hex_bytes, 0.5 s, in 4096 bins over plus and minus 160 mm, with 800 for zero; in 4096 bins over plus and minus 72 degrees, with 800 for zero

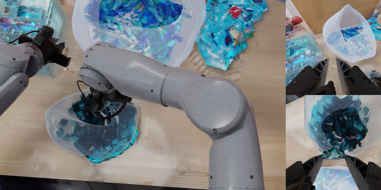R -94 990 301, 0 100 -1, -92 1 40, 51. L -234 881 428, 23 74 63, 89 9 -44, 19. Camera 1098, 0 95 30, 100 0 0

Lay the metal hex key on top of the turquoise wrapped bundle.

76C27E75E8008008006BE6D1AE986C6056F7BA6C6A
